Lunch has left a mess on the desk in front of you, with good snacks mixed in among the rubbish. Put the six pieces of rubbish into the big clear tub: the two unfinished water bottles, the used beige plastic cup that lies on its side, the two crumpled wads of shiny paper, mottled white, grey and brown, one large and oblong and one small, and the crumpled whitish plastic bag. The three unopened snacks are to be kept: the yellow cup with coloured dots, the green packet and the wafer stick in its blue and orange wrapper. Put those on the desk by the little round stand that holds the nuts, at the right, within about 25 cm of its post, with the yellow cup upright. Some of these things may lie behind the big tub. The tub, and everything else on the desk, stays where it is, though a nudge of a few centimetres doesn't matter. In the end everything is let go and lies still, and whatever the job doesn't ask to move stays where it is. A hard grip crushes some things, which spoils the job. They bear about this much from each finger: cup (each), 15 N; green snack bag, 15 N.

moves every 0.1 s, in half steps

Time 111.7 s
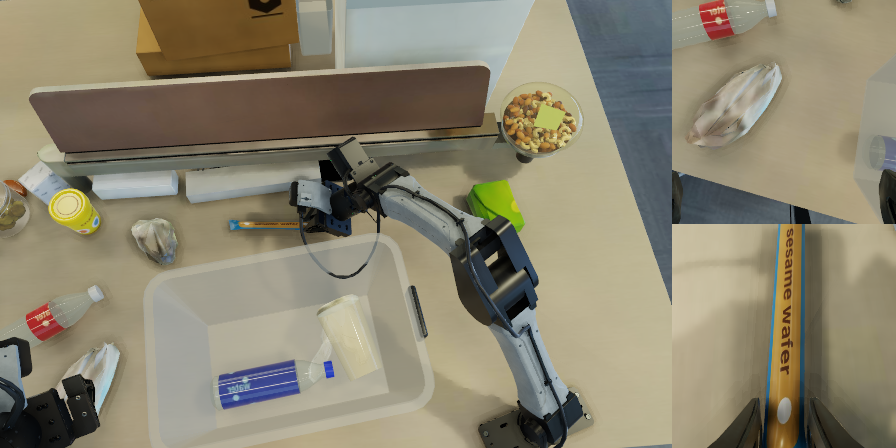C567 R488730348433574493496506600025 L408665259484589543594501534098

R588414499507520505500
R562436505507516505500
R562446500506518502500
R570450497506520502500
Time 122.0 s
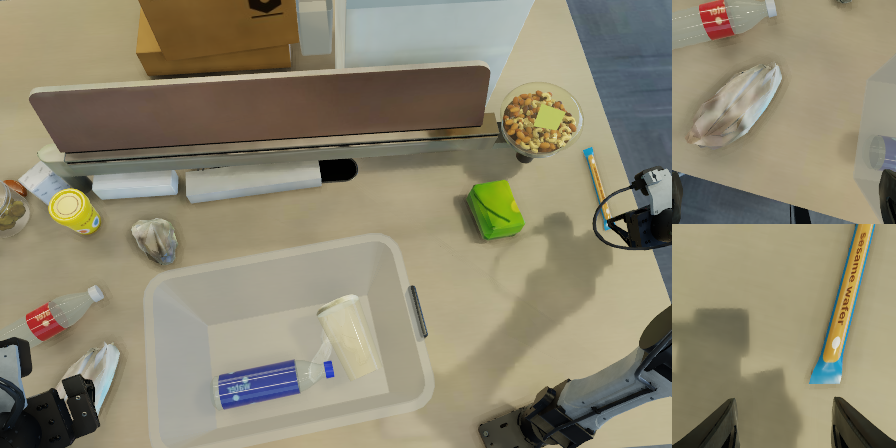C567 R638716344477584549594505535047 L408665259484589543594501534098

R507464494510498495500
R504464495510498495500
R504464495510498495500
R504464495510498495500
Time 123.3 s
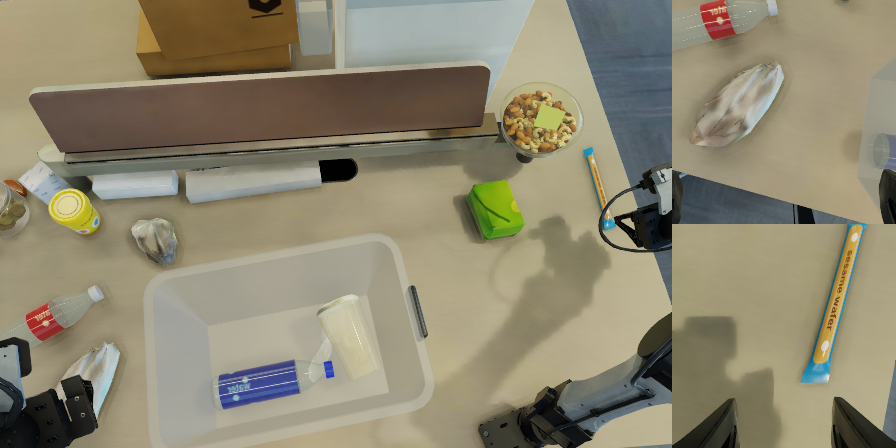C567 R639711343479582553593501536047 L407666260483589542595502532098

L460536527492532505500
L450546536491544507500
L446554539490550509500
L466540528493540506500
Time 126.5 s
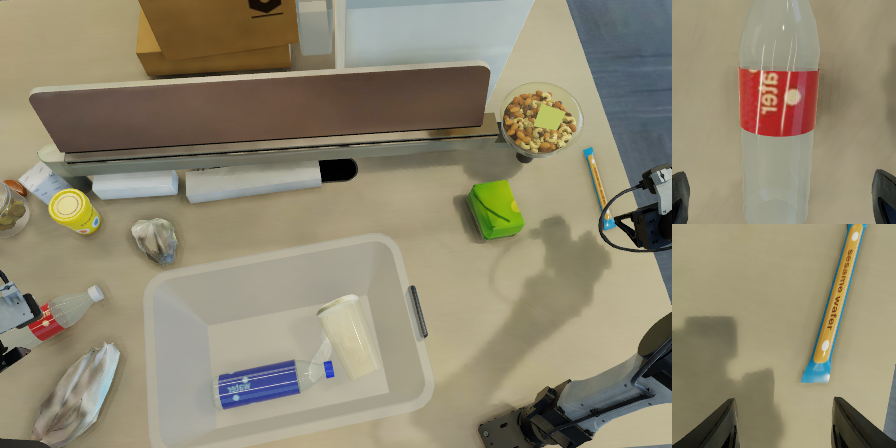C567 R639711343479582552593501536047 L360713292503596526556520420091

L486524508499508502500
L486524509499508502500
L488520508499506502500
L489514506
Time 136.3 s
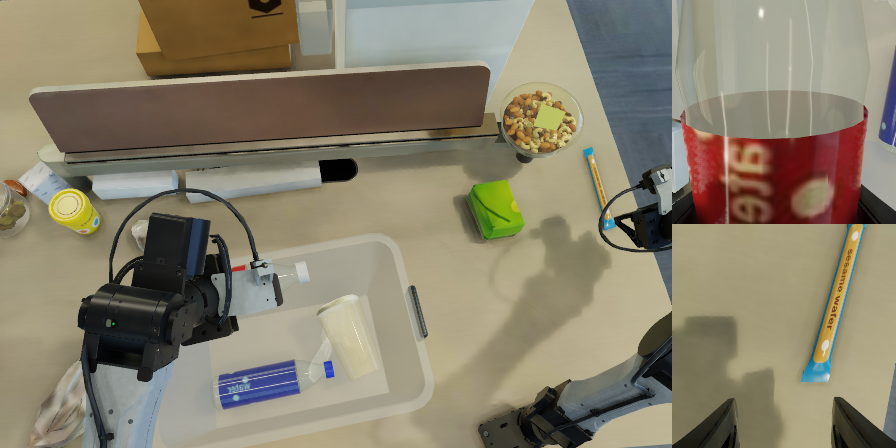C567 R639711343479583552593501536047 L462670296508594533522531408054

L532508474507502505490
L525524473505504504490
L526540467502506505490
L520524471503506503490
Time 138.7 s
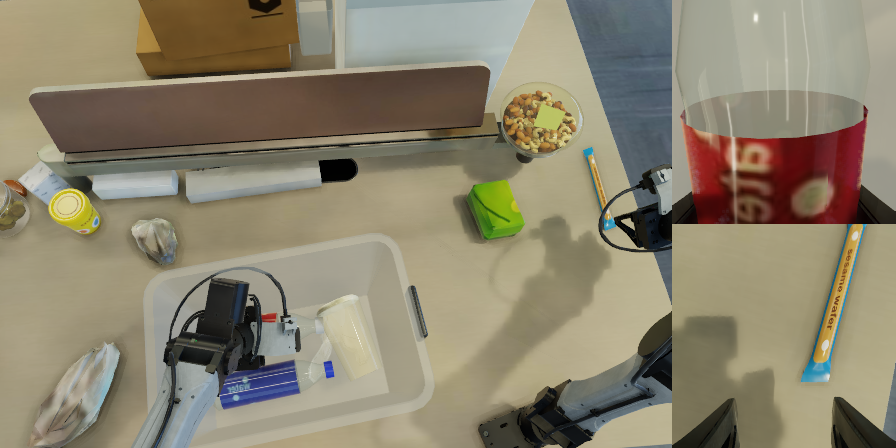C567 R639711343479583552593501536047 L464726293514595530509529405054

L497530492
L496526494
L496524494
L496522494
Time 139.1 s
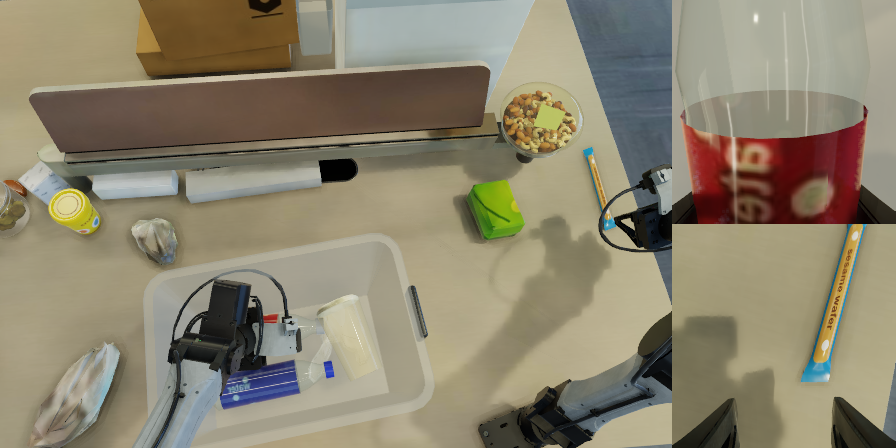C567 R639711343479583552593501536047 L464730294514595530509529405054

L497522492503502499490
L497520492
L497514490
L495510490
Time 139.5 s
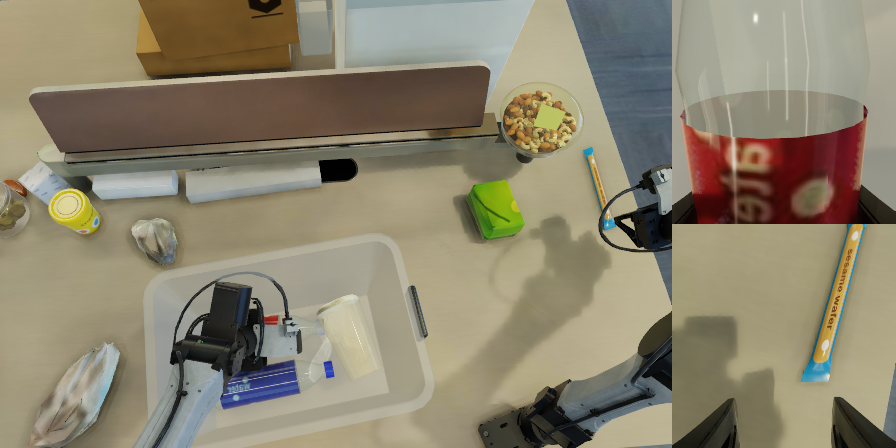C567 R639711343479583552593501536047 L464732294514594530508529405054

L497506492
L497504492
L497504492
L497504492
L496502494
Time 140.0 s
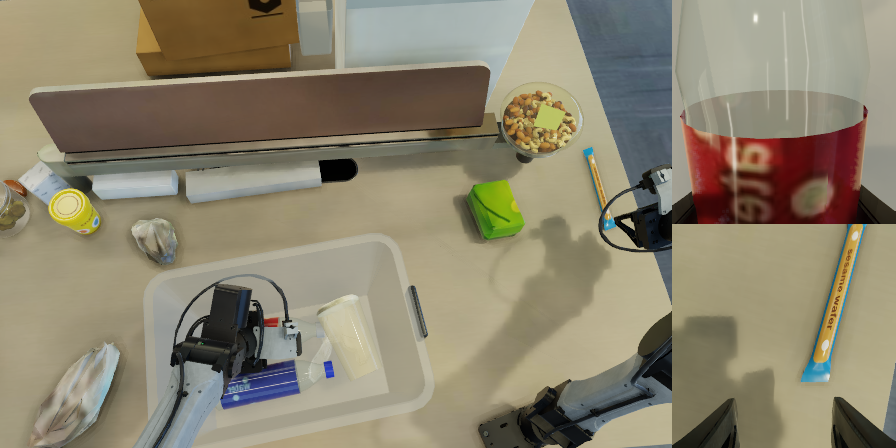C567 R639711343479583552593501536047 L464733293514595530508529405054

L496496499
L498496499
L499496497
L499496497
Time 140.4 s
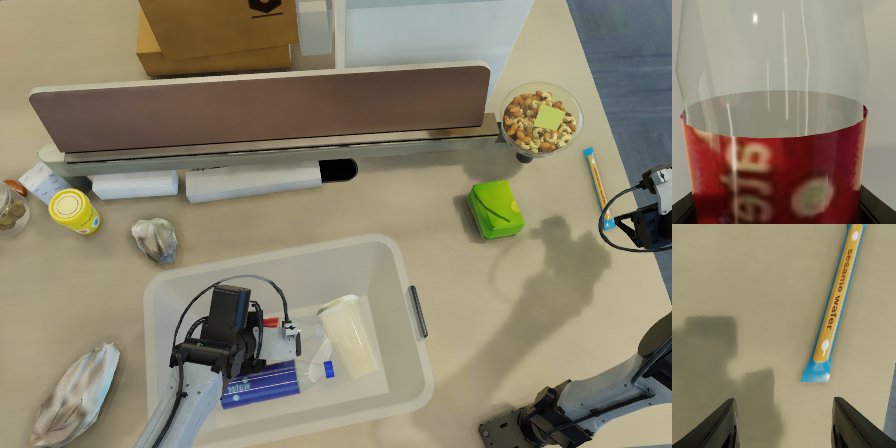C567 R639711343479583552593501536047 L464733293514594530507529405054

L499496497
L500496500
L500496500
L500496500
L500496500
L500496500
L501496503502498501517
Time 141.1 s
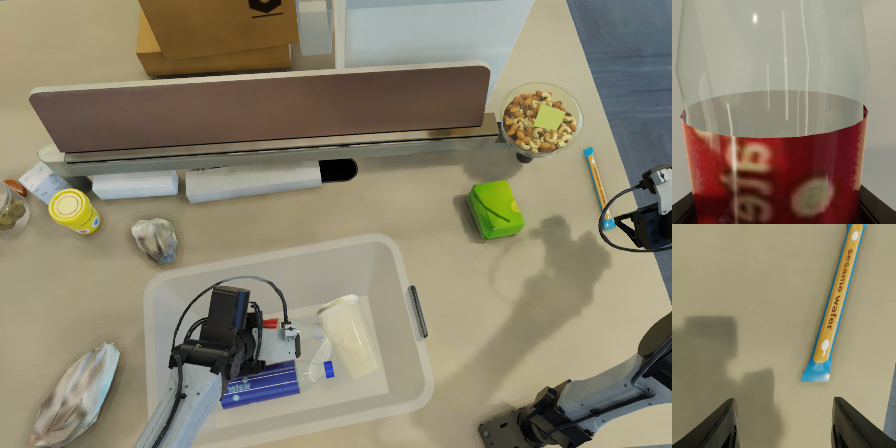C567 R639711343479583552593501536047 L464733293514594530507529405054

L499496502502498501517
L499496502502498501515
L500506500
L499514497
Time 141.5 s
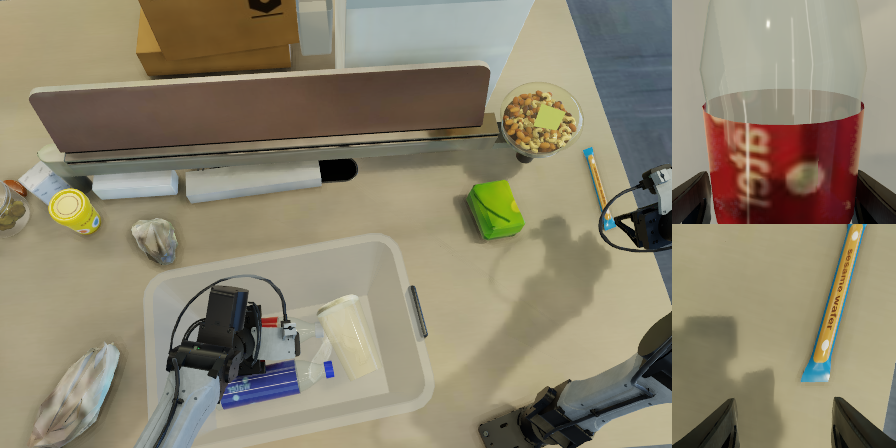C567 R639711343479583552593501536047 L464731293515593533508532406070

L499514497
L501494498499500502500
L503472499502500501500
L500434496504498500500
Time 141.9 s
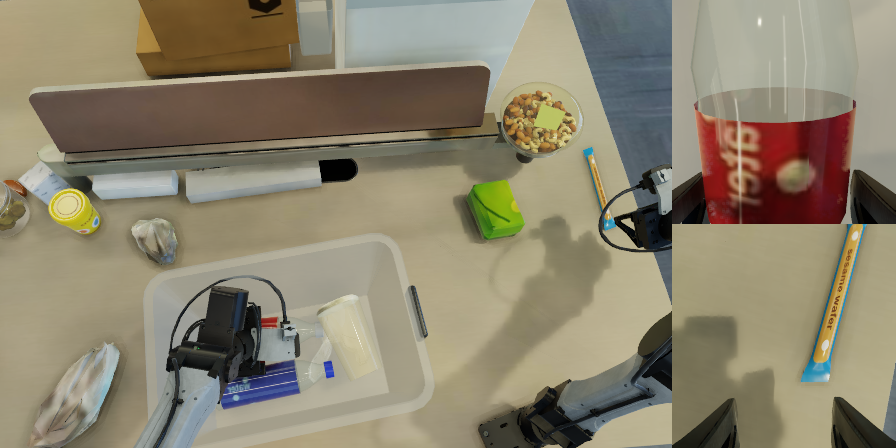C567 R639711343479583552593501536047 L464731293515594532508531405070

L498394499510494497500
L493356512517488494500
L487342517521482491500
L479344516520478488500
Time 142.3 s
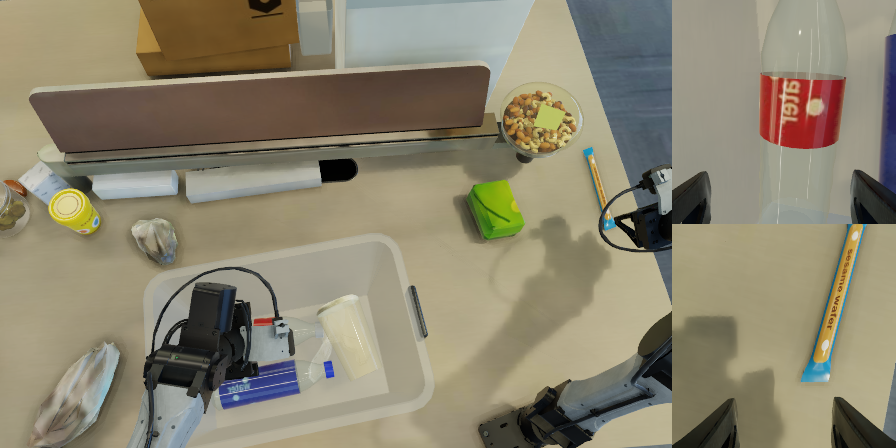C567 R639711343479583552593501536047 L463714290515593534513532406070

L473346513518474487500
L472348517518472486500
L471348519518472486500
L468348522519470484500
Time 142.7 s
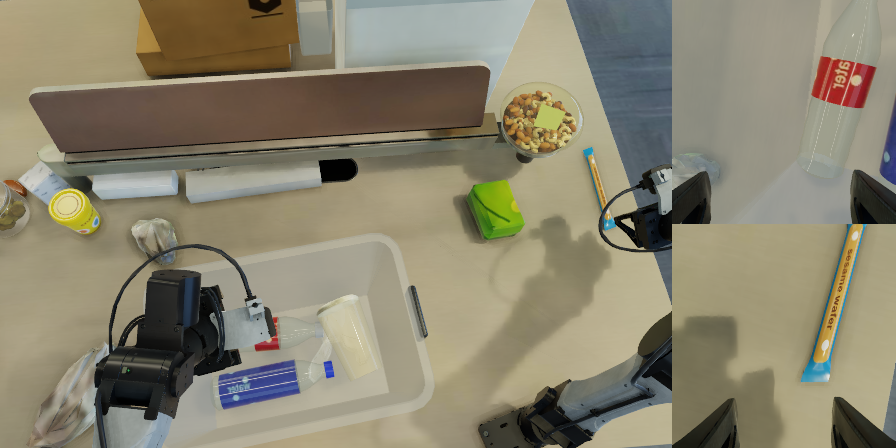C567 R639711343479583552593501536047 L457688292514589544530538413070

L464350522519468484500
L457356528518466481500
L452370535514464480500
L443400547509462476529
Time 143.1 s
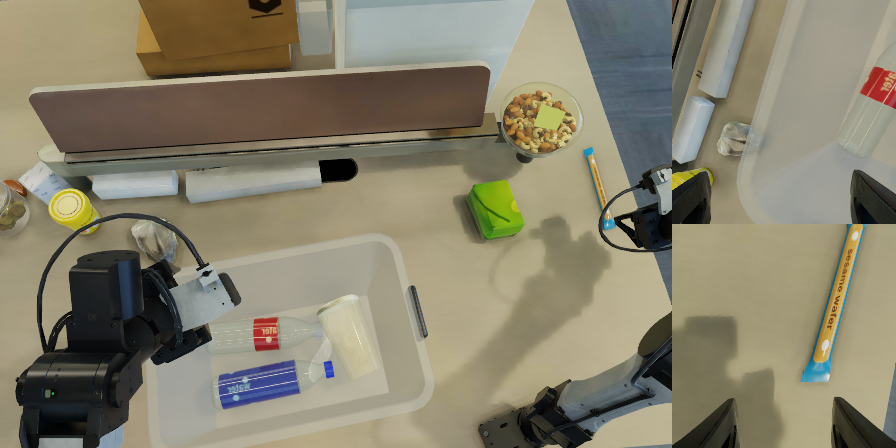C567 R639711343479583552593501536047 L448663296512582555549544425077

L437422553506462474529
L434452556504464472514
L437470559504466472500
L455488545500474477500
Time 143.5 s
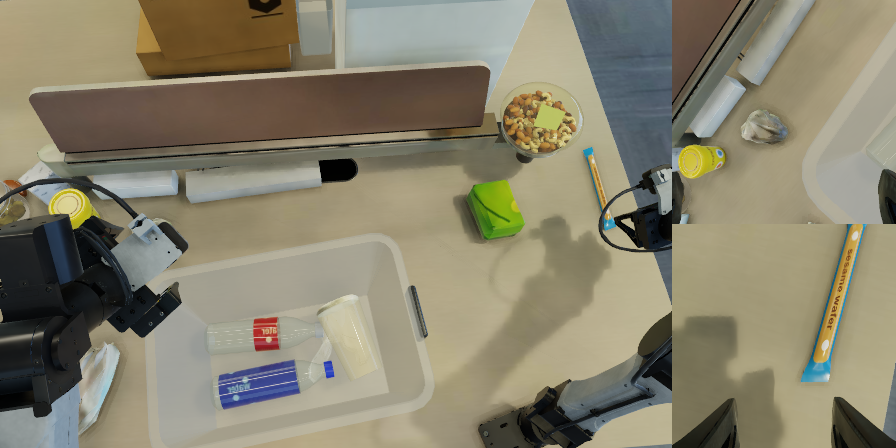C567 R639711343479583552593501536047 L436654305510579561569539439097

L456502547500476477500
L453510550502476477500
L450514552502476477500
L448522557502476479500
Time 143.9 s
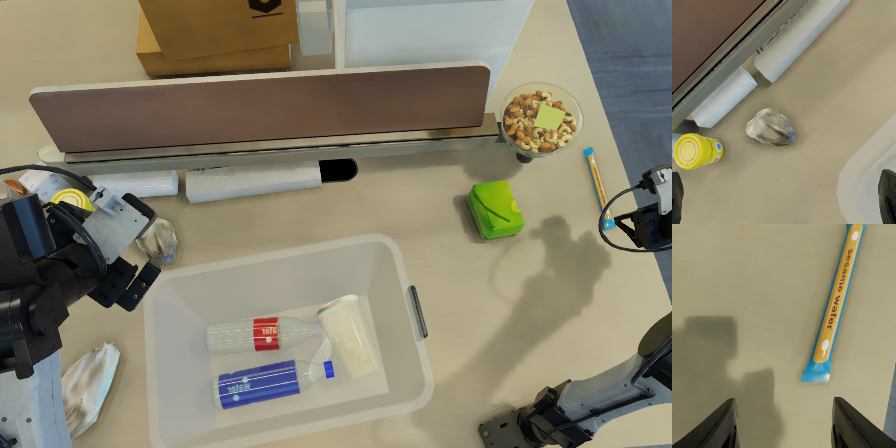C567 R639711343479583552593501536047 L429655311509578562579533448097

L447526559503474480500
L444530562504474478500
L463522541500482483500
L465530540500482483500
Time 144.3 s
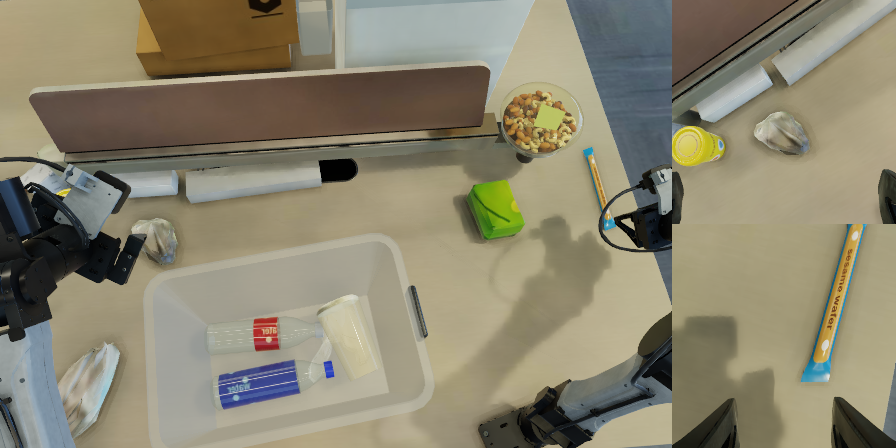C567 R639711343479583552593501536047 L419661320508576564588525460097

L461534545502480484500
L451546550501476481500
L460552536494480483500
L466566534491480484500
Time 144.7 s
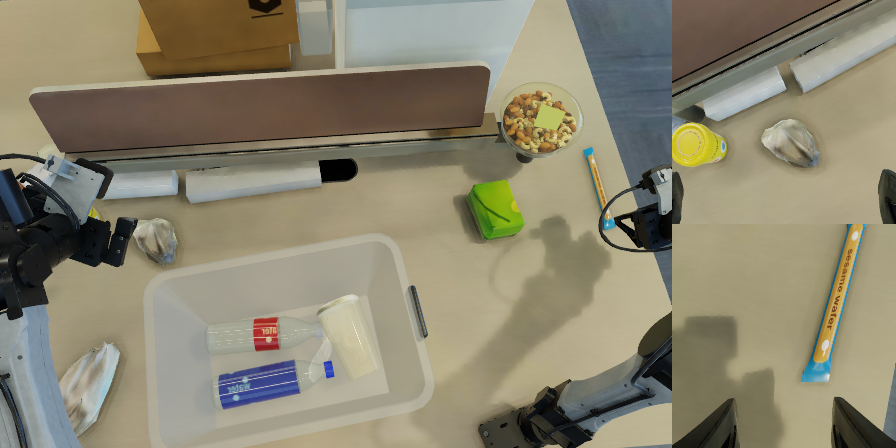C567 R639711343479583552593501536047 L413665327506574567594519471097

L465568536494478483500
L458578537493474480500
L465576525487480482500
L474590518486478482500
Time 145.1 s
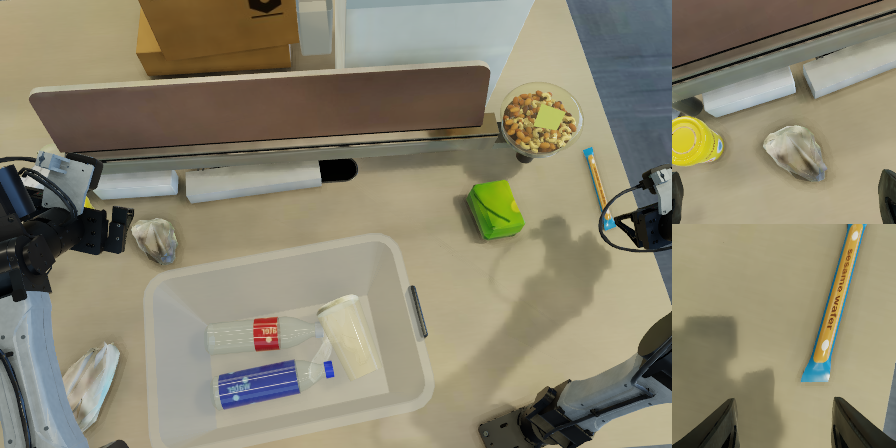C567 R639711343479583552593501536047 L407673332504574567598511481097

L479594516487476482500
L479602511486474482500
L482600502486472482500
L487602495487470482500
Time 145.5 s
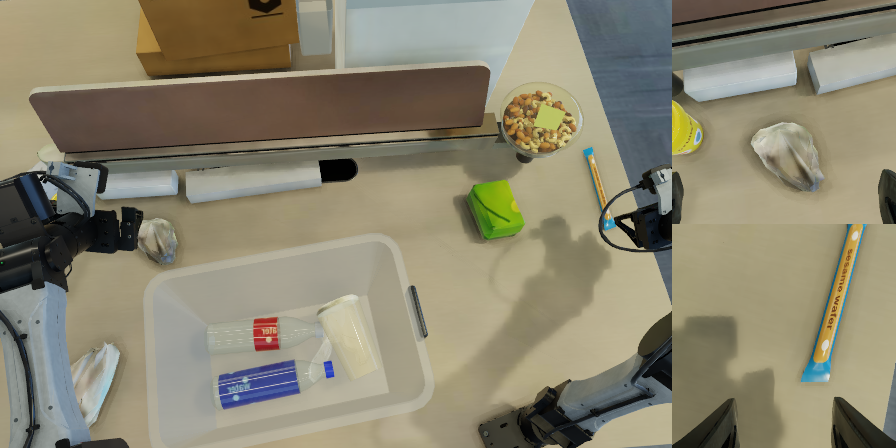C567 R639711343479583552593501536047 L406688335504576564600501492097

L492608488485468484500
L493566485487476489500
L499548485493478491500
L505552487495480492500
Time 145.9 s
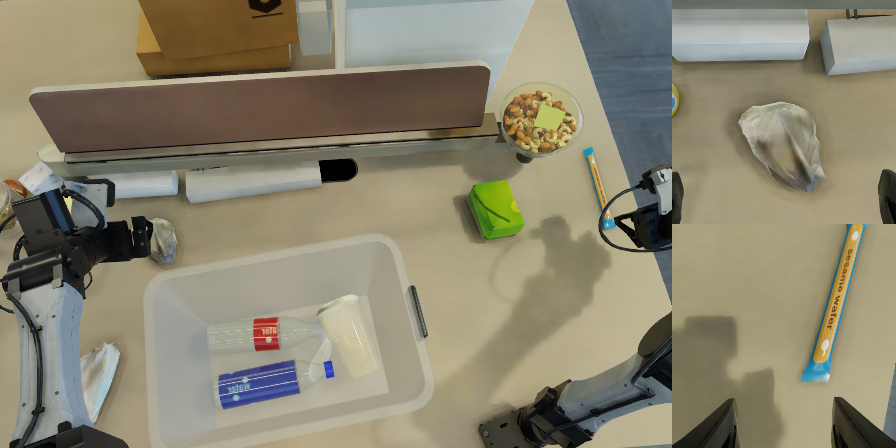C567 R639711343479583552593501536047 L405702333503580560600493504097

L510568478491478490500
L510548480492482493500
L510532491497486497500
L508520501501490498500
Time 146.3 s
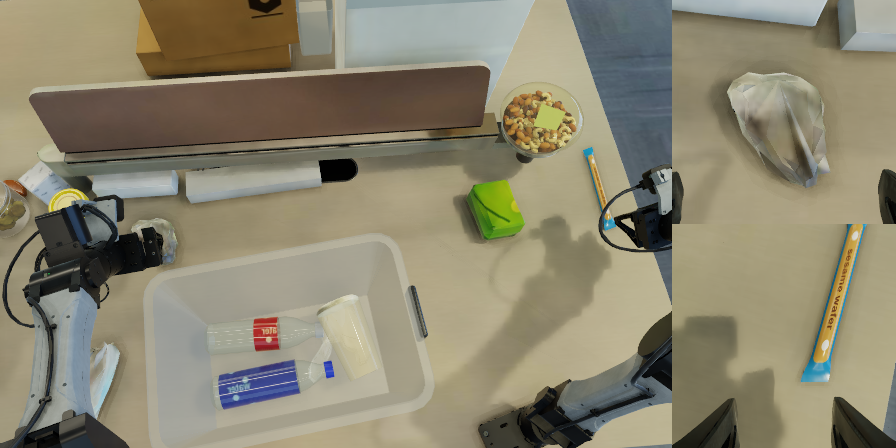C567 R639711343479583552593501536047 L406713331503582557598487513097

L507520503500492500500
L507522503500494500500
L508524501497494501500
L507526498496496500500
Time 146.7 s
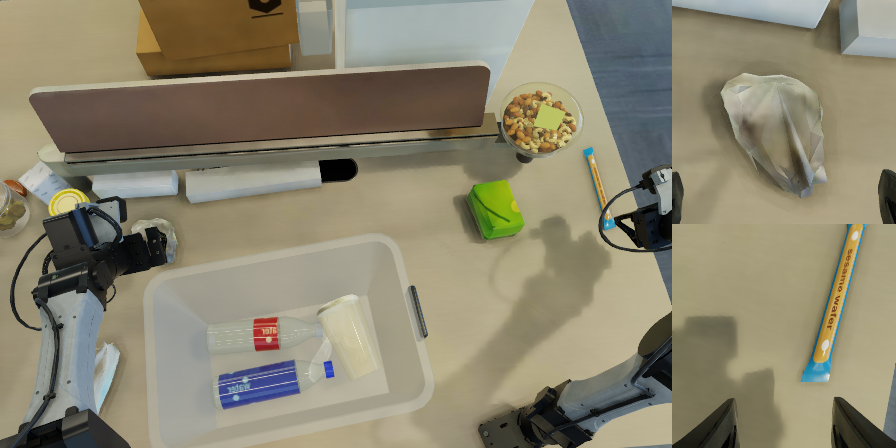C567 R639711343479583552593501536047 L407715332503581559598485516097

L506526500496496500500
L504530500496496500500
L507536498493496502500
L507540498493498502500
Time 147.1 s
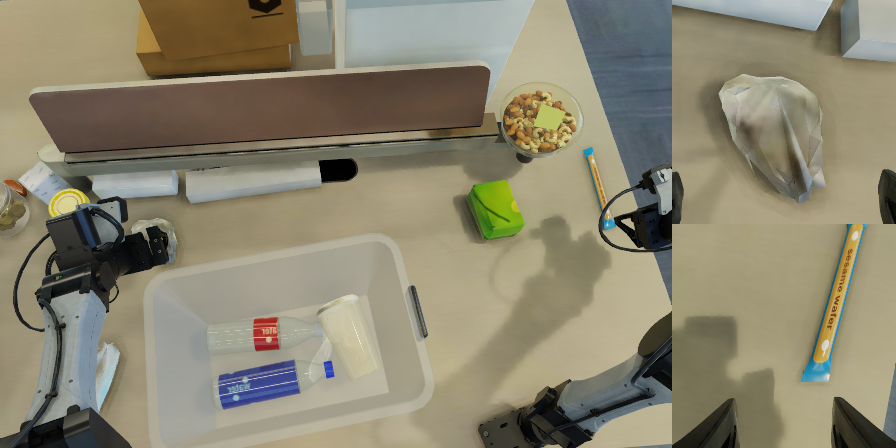C567 R639711343479583552593501536047 L407716332502580560597484518097

L505536498493498502500
L504536495491498501500
L504534495491500501500
L504532495493500502500
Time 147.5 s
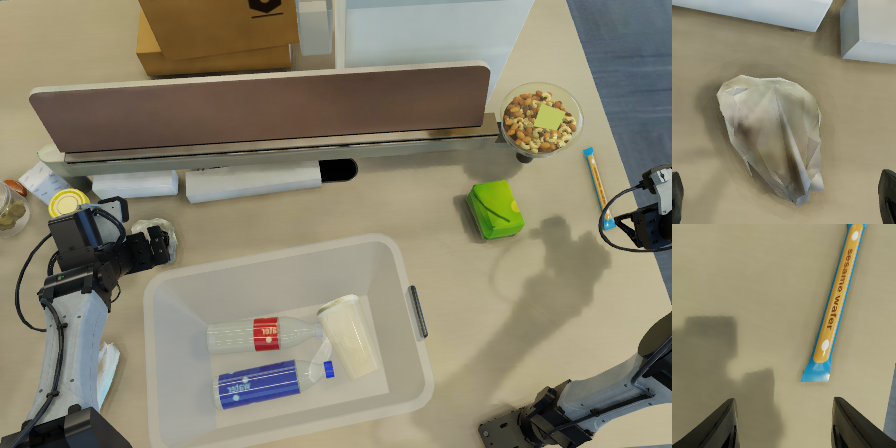C567 R639711343479583552593501536047 L407716333502580560597484518097

L504532495493500502500
L502534494490500503500
L503528497493500502500
L501518498
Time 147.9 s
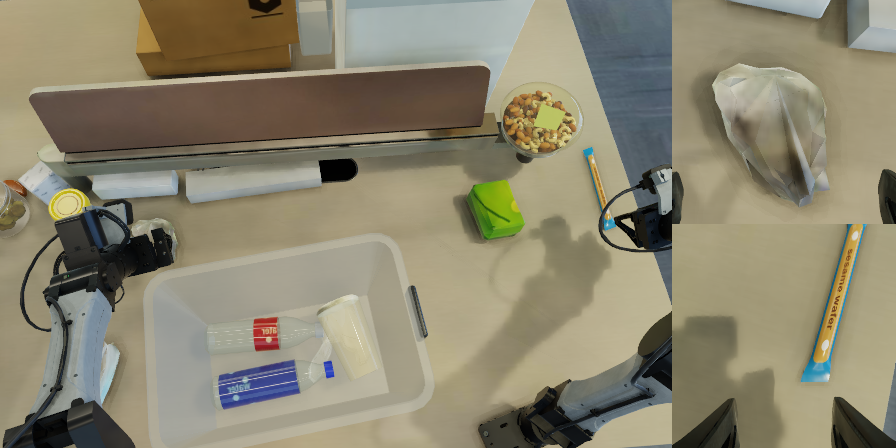C567 R639711343479583552593501536047 L408720332502582558597485519097

L501506498
hold
hold
hold
L496504511
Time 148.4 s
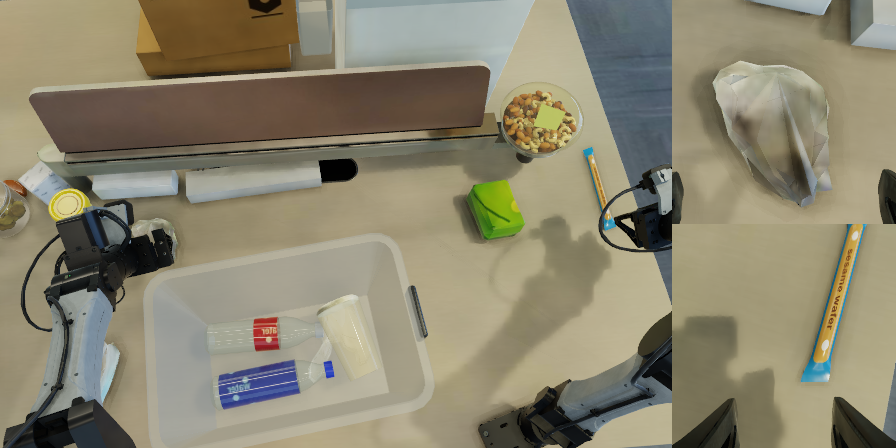C567 R639711343479583552593501536047 L407721332501582557597485519097

L493508523496500499500
L492516531
L491510540504500501500
L494508543507500503500
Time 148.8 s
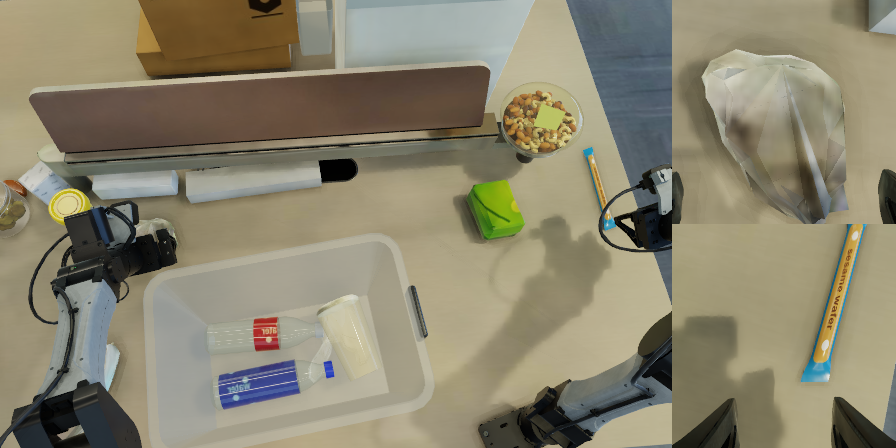C567 R639711343479583552593501536047 L407727334503585553597485520097

L495508545509500504500
L494508545509500504500
L493504540507500503500
L493496536508500501500
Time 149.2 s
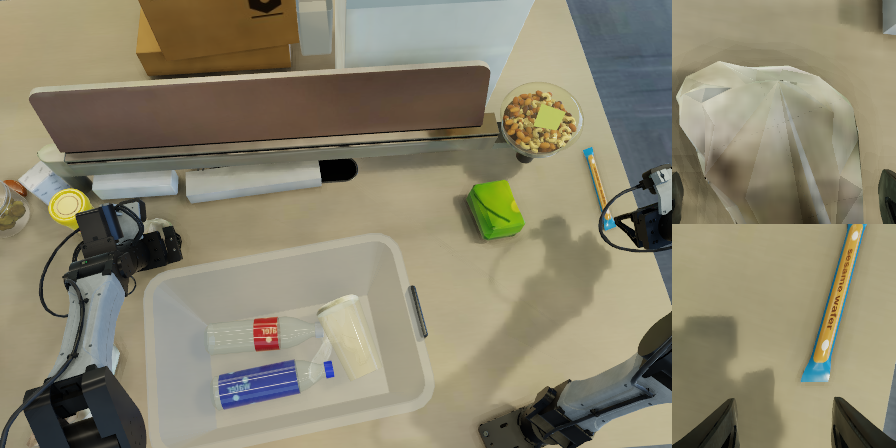C567 R639711343479583552593501536047 L408733337503585553597485519097

L493490536510500502500
L493488534510498502500
L494488532510498502500
L495490530508498501500
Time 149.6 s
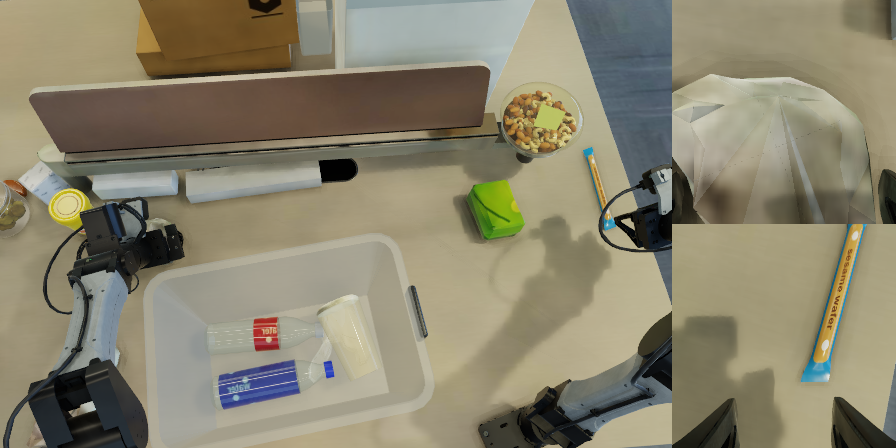C567 R639711343479583552593501536047 L407736340502585553597485519097

L492490531508500501500
L494488528508500501500
L494488521506498500500
L495488518
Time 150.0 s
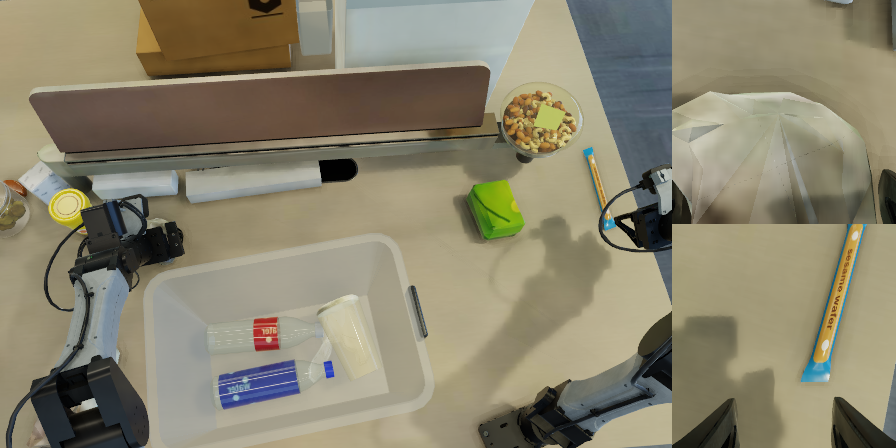C567 R639711343479583552593501536047 L407736341502584554597486519097

L495488518506500500500
L495488518
L496488516
L497488514
L496488509
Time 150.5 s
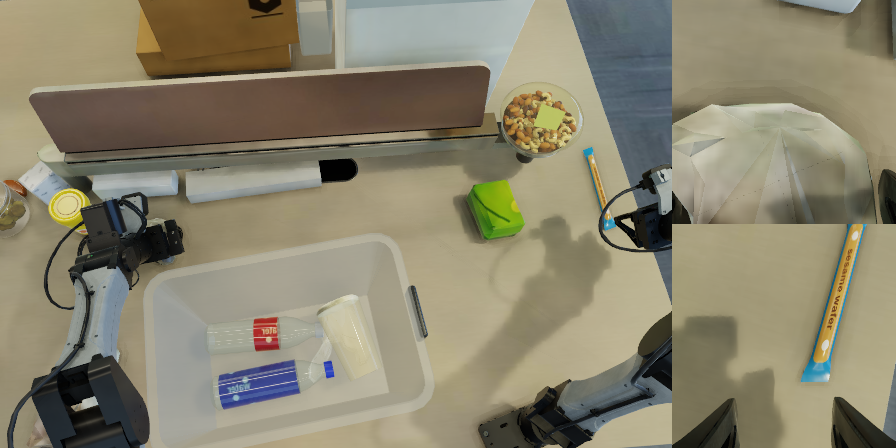C567 R639711343479583552593501536047 L407735343502583555597486519097

L497488507
L499492504
L499494502
L499496502
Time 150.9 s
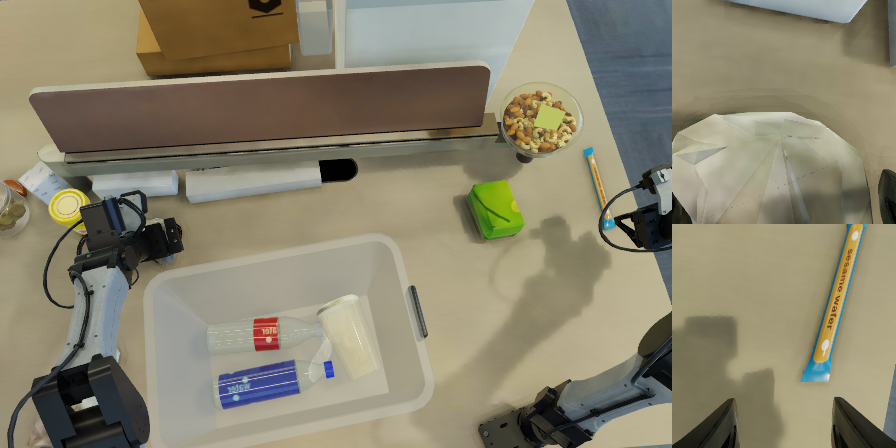C567 R639711343479583552593501536047 L406735344501583556597486519097

hold
hold
hold
L501498498500500500495
L501498498500500500495
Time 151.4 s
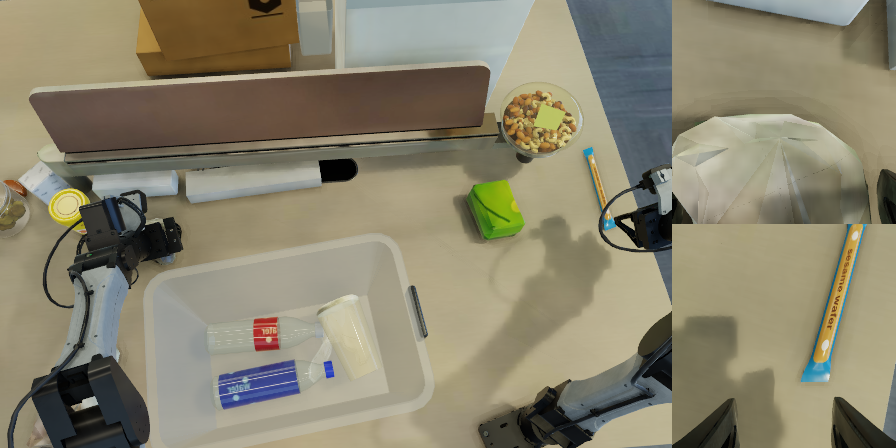C567 R639711343479583552593501536047 L406734344501583556597486519095

L500498500500500500492
L501498498500500500492
L500498500500500500492
L500498500500500500492
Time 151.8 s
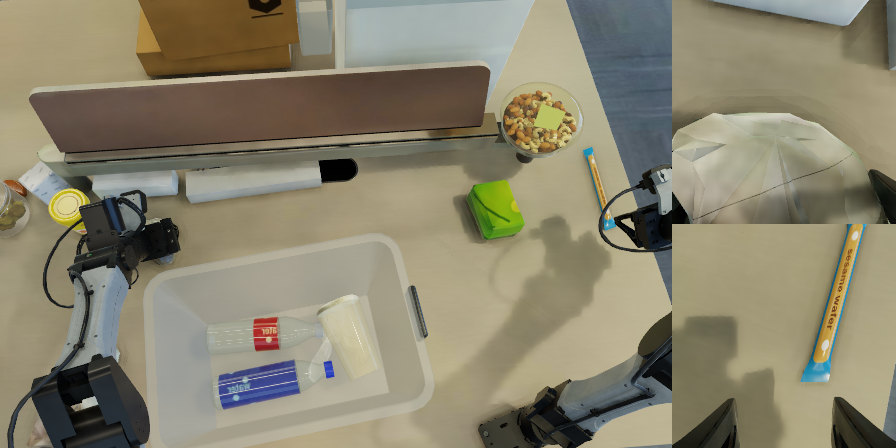C567 R639711343479583552593501536047 L406734344501583556597486519083

L500498500500500500492
L500498500500500500492
L500498500500500500492
L500498500500500500492
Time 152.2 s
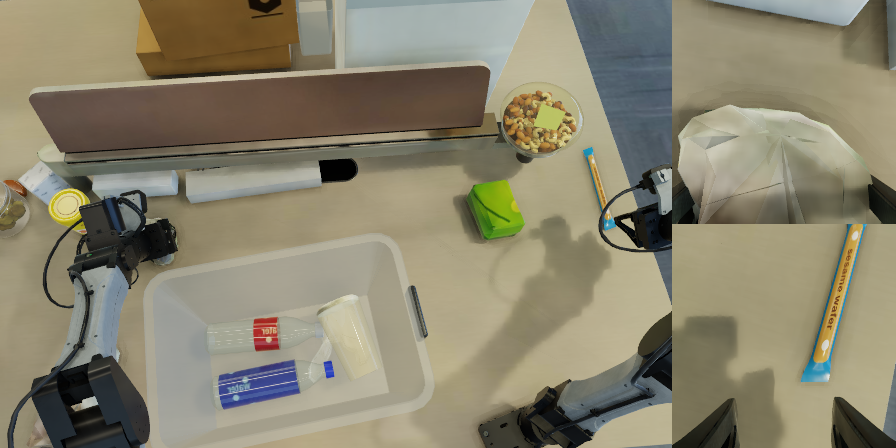C567 R639711343479583552593501536047 L406734344501583556597486519072

L500498500500500500492
L500500500500500500492
L501502498500500500492
L501504496498500499492
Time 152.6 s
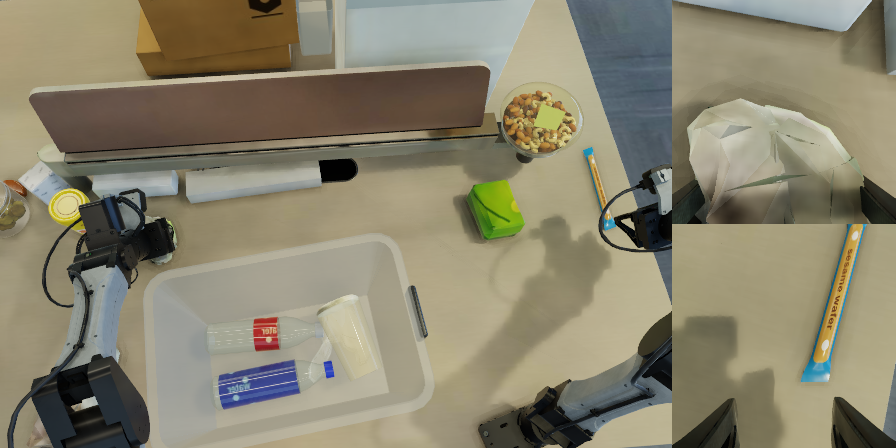C567 R639711343479583552593501536047 L406734344501582557597486518065

L501504496498500499495
L501504496498500499495
L502508494498500499506
L502508494
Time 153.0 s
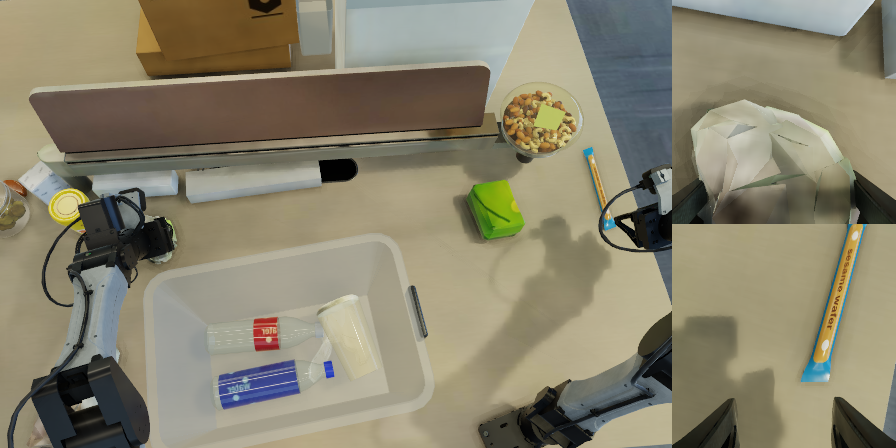C567 R639711343479583552593501536047 L406733345501582557597486518064

L503508493
L502508494
L503508493
L503508493
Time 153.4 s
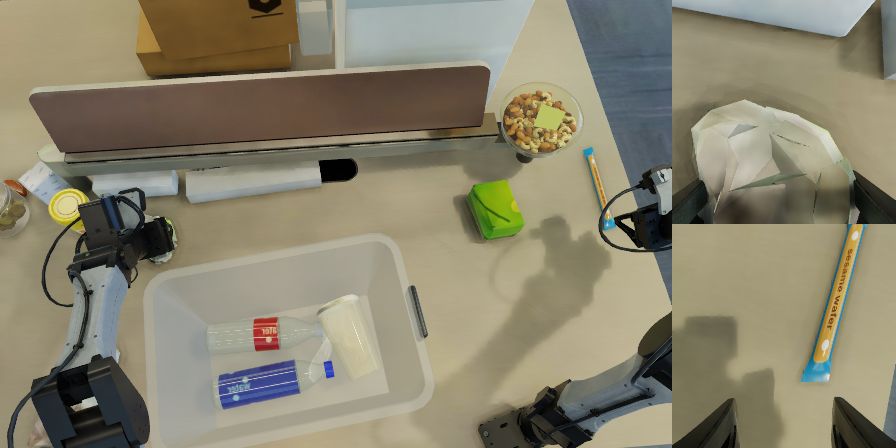C567 R639711343479583552593501536047 L406733345501582557597486518064

L503508493
L502508494
L500508494
L502508494
L502508494
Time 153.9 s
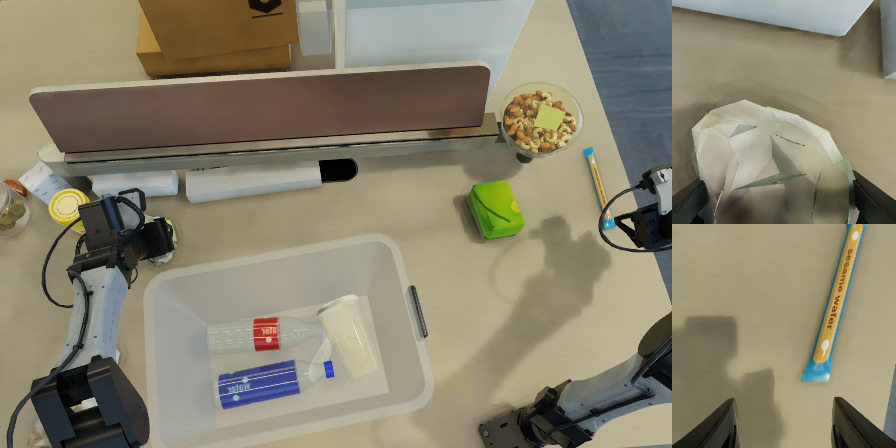C567 R639711343479583552593501536047 L406733344501582558597486518064

L501508496
L501506496
L501506496
L501506498
L501506498
L501506498
L501506498
L501506498
L501506498
L501506498
L500504500
L501506498
L498504499
L500504500
L499482504502500501500
L497458507504500501500
L496418511506500502500
L493378519511498504500
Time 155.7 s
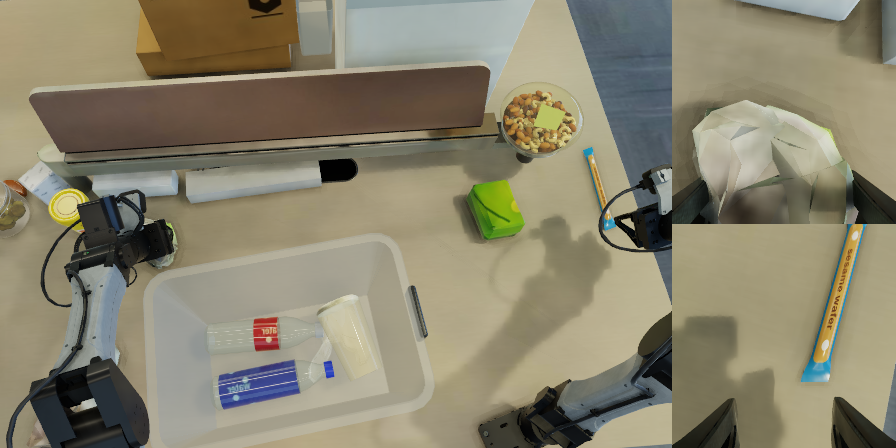C567 R639711343479583552593501536047 L407733342502584554597485519063

L493336523517498506500
L490344532525498507506
L485358544532498510500
L489332534531496510506
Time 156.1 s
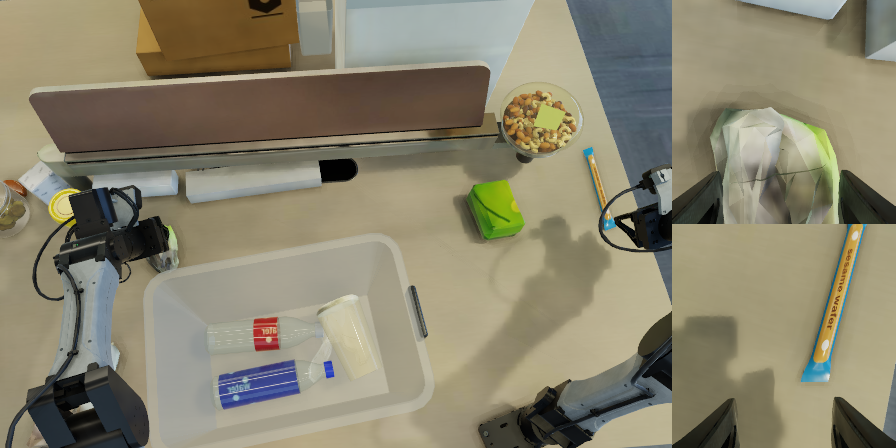C567 R639711343479583552593501536047 L408727340504587548597484520057

L490340532529496509500
L488346543534498511506
L493328523532494512500
L495344518528494511506
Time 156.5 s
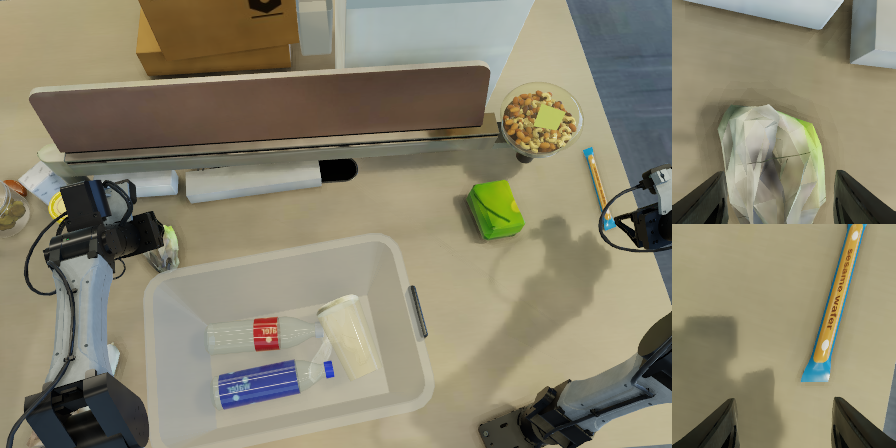C567 R639711343479583552593501536047 L408720339504588548596484522053

L494348528532496512500
L490360532534496513506
L494334515530492511500
L495342513528494511506
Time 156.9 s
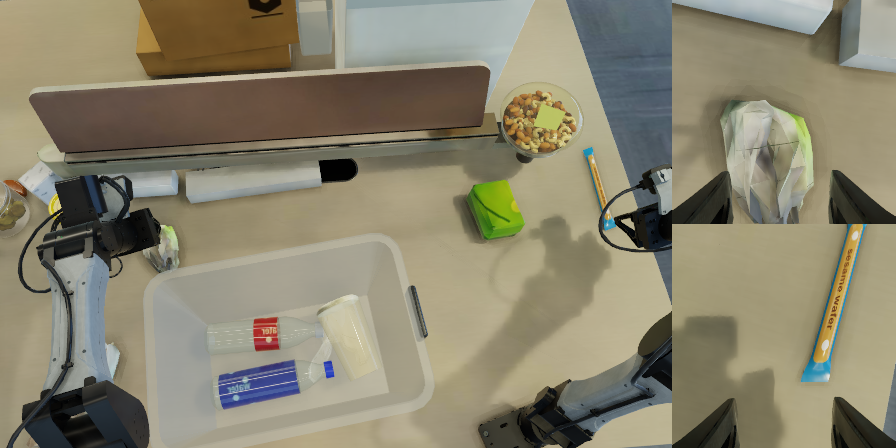C567 R639711343479583552593501536047 L409714338503588548596484523048

L493346523534494511500
L498322510536490512506
L498340506530490511500
L498352512532492512506
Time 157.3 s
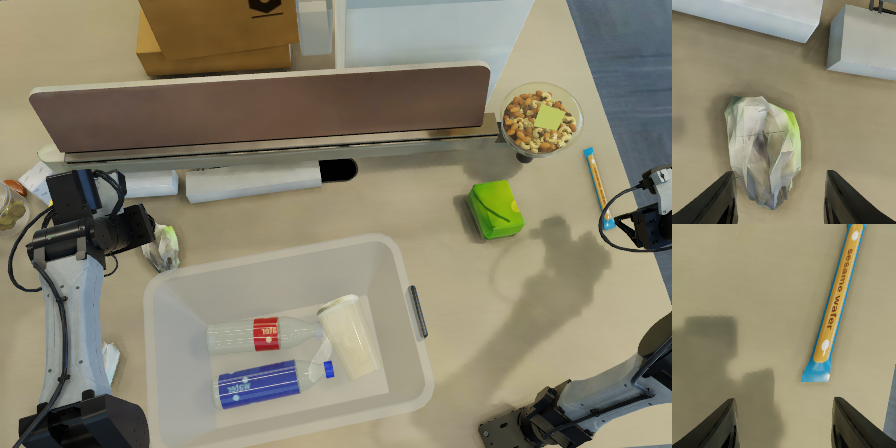C567 R639711343479583552593501536047 L410706337501587549595484526044

L500326504534490511500
L499344502531490510506
L496354509532492512500
L505330493534486513506
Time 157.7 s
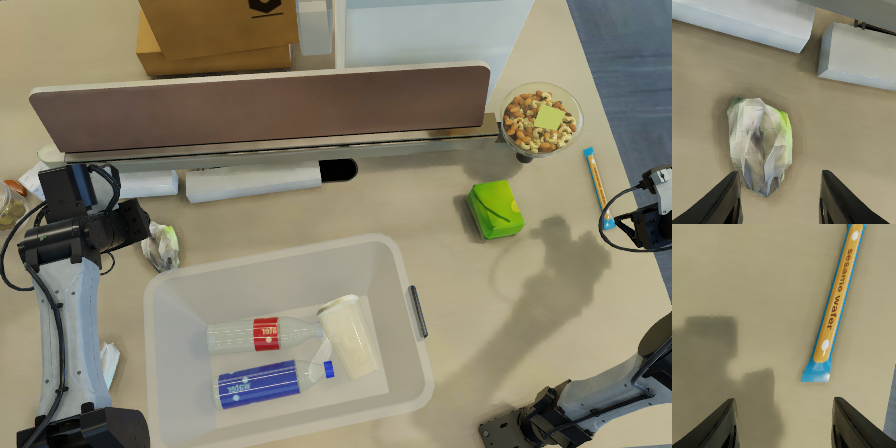C567 R639711343479583552593501536047 L410699336499586551594484528040

L505346491530488511500
L502354501532490510506
L506328490536486512500
L502350488531488510506
